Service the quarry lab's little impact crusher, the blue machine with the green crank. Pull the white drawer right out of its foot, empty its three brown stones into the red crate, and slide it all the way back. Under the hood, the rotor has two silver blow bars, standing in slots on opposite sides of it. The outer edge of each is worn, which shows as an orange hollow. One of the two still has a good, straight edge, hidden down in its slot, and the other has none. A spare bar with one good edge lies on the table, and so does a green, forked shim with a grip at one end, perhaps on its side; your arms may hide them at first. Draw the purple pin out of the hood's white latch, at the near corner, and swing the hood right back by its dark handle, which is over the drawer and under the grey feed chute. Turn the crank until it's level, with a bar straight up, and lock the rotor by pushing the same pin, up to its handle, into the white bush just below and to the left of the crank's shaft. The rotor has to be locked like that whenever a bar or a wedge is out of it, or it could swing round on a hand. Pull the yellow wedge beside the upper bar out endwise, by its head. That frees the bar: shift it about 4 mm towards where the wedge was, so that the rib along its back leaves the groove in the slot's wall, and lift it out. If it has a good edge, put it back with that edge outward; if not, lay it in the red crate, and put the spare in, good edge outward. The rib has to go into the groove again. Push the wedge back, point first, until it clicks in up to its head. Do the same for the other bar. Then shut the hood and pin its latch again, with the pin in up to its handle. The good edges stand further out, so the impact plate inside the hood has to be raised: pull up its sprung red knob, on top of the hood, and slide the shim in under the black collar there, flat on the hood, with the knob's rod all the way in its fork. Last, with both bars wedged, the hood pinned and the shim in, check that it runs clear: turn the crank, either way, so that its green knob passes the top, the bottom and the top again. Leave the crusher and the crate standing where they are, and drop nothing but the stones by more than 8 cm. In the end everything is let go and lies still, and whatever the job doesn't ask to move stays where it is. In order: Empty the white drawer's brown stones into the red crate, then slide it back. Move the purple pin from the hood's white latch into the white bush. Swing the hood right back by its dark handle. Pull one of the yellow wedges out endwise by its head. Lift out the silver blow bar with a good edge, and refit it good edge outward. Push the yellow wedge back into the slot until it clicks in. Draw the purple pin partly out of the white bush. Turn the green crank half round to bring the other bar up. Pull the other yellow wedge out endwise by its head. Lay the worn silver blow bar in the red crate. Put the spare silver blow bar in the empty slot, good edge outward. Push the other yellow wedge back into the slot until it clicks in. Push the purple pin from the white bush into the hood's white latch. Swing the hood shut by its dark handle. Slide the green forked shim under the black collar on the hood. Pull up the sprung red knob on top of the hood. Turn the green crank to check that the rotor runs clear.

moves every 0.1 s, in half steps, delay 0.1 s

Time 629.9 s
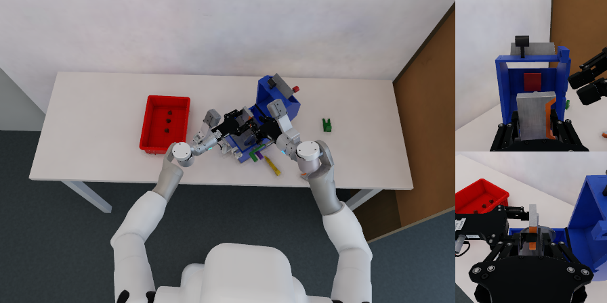C566 R524748397450550571418499443027e595751291 L521758409582499557557514419041e431748300

R506504501 L498500502582500559490
R502504502 L500498502581500557490
R502506500 L498498502581500557490
R502506500 L498496502581500557490
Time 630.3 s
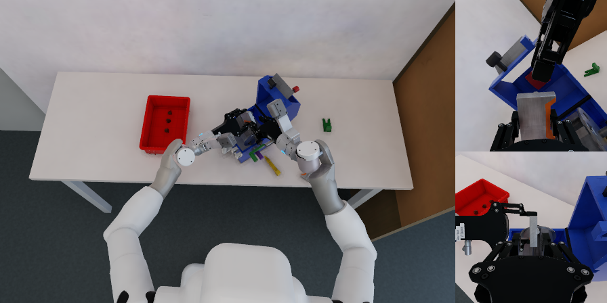C566 R525747397451550571418500443027e597749291 L521759409582500557536578449041e427744303

R502506500e518488502 L498496502577500551490
R502506500e522484502 L498496502571502548490
R503518508 L498498504549500536490
R497528510 L497494506532500521490e498496502
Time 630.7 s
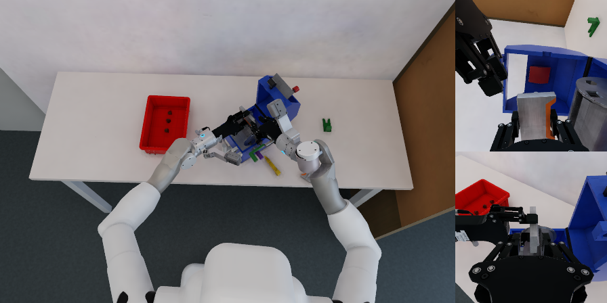C566 R524748398451549572418500443027e599748292 L521759409582501557504600493041e426740306

R499524506 L498494502515500509490e502502498
R500512500 L498494502
R500508500
R500506500
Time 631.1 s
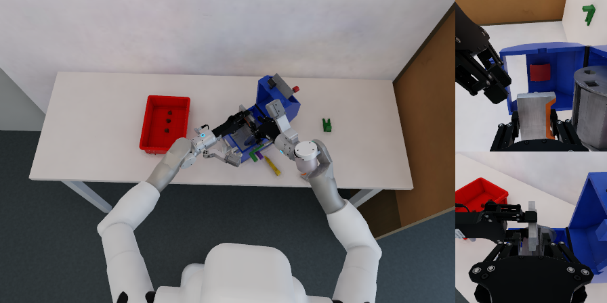C566 R524750399451550572418500443027e599748292 L521758409582500557500600500041e425739306

R502506500 L498498502
R502508500 L498498502
R502508500
R502508500
R502506500
R502506500
R502506500
R502506500
R502506500
R495512512500498500500
R488520525
R485520529500498498500
R480518528
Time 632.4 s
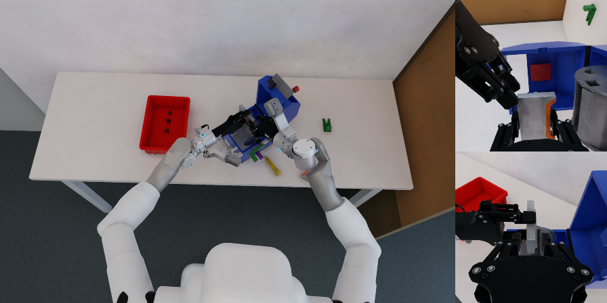C566 R523753402450550571418500442027e598747293 L521758409582500557500600500041e425739306

R489510517
R496504504e504492504
R500500500500500500472e510492501
R504500502500500500472
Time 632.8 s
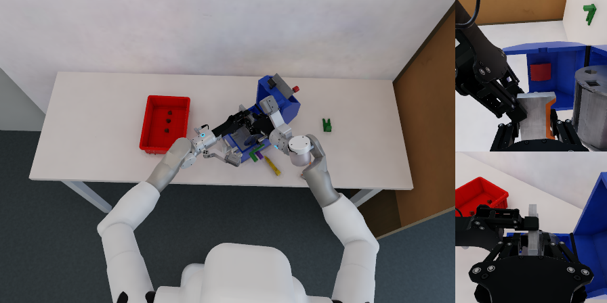C566 R520754404450550570419500442022e597746296 L521758409582500557500600500041e425739306

R502500502500500500484
R500500500500500500489
R500500500500500500489 L500500500500500500515
R500500500500500500489 L500500500500500500515
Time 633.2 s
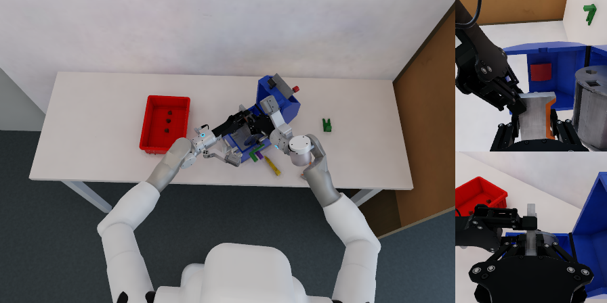C566 R521754405450550571419501442012e598745296 L521758409582500557500600500041e425739306

L500500500500500500513
hold
hold
hold
